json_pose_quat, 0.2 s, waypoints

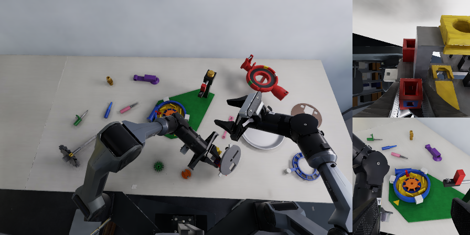R 284 -115 278, 42 76 -50, 87 -49 -1, 79. L 164 -115 103, -47 -74 -47, 81 -58 10, 22. Camera -17 24 871, 42 2 -91, 5 -100 0
{"right": {"position": [0.284, -0.115, 0.278], "rotation": [0.256, -0.749, -0.434, -0.430], "gripper": 0.079}, "left": {"position": [0.164, -0.115, 0.103], "rotation": [0.272, 0.775, 0.369, -0.435], "gripper": 0.022}}

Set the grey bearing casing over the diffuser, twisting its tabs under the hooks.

{"right": {"position": [0.284, -0.116, 0.278]}, "left": {"position": [0.181, -0.102, 0.111], "rotation": [0.290, 0.791, 0.366, -0.395], "gripper": 0.010}}
